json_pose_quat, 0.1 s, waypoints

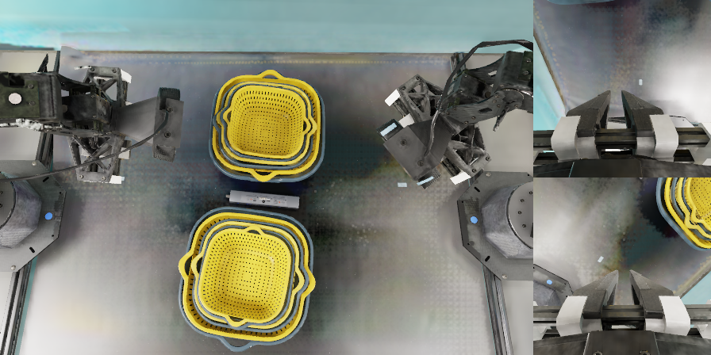R 93 -218 177, 1 15 -99, 78 62 10, 14. L 99 217 177, 24 -4 -97, -97 5 -24, 14. Camera -129 12 716, 29 -2 -96, 2 -100 3
{"right": {"position": [0.093, -0.218, 0.177], "rotation": [0.029, -0.431, -0.899, -0.069], "gripper": 0.014}, "left": {"position": [0.099, 0.217, 0.177], "rotation": [0.074, -0.681, 0.722, -0.099], "gripper": 0.014}}

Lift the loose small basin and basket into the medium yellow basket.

{"done": true}
